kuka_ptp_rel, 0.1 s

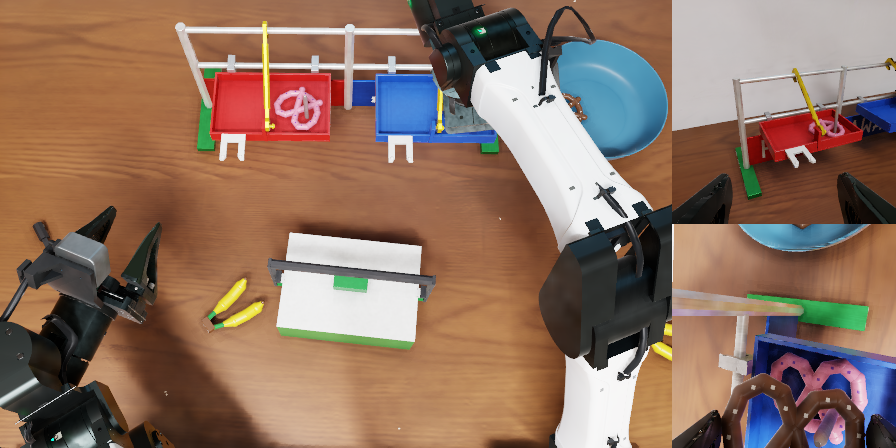R joints 23 122 113 -63 24 105, 474 -139 166, 40 -27 -87, -91 -9 -40, 66. L joints 33 32 12 16 55 1, 257 257 239, 93 -36 -4, -36 -93 0, 51. Camera 28 32 901, 33 1 -94, 1 -100 -1

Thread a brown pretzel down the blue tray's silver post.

R: PTP_REL {A1 -0.01, A2 -0.07, A3 -0.76, A4 0.70, A5 0.00, A6 -0.01}
R: GRIP(63.0)
L: GRIP(51.2)
